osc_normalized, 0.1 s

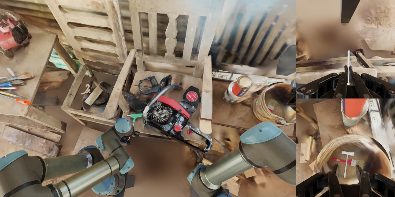R 611 -643 190, 9 10 -99, 97 -24 6, 46. L 302 248 48, 10 6 -99, 8 99 7, 4. Camera 73 -1 1198, 39 14 -91, 18 -98 -8

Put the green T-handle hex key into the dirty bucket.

[0.000, 0.000, 0.000, 0.000, 0.000, 0.000, -0.06, 0.032, -0.005, 0.139, 0.038, -0.038, 0.007, 1.00]
